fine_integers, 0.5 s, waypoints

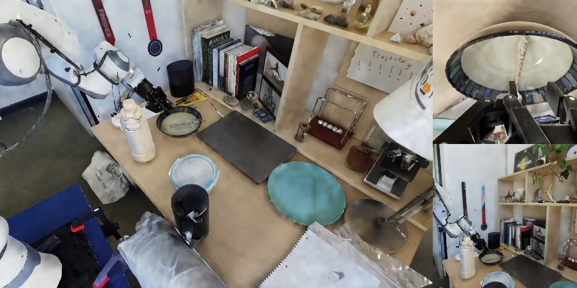R 636 305 99, 43 -47 -77, 74 67 1, 39. Camera 273 -454 744, 44 53 -72, 77 -64 0
63614,30527,9874,10108,22763,-3531,3855

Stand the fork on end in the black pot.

64675,28422,3303,10242,22692,-3916,3784
